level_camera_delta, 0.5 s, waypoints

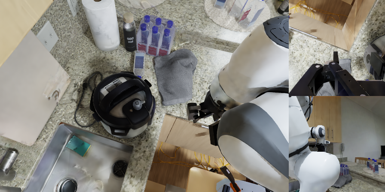R 179 505 183, 1 100 2, -100 1 -8, 57. Camera 1014, 1 89 45, 100 -1 0

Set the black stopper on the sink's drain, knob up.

R329564441497475501492
